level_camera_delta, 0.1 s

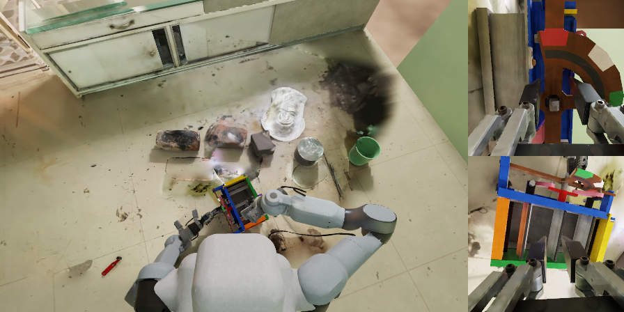R 87 1241 278, -26 95 16, -61 -29 74, 19. L -54 1393 307, 77 0 64, 0 -100 1, 33. Camera 1509, 2 91 41, 100 -2 0

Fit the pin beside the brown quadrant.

R500500500500500500501 L493500495500500500501
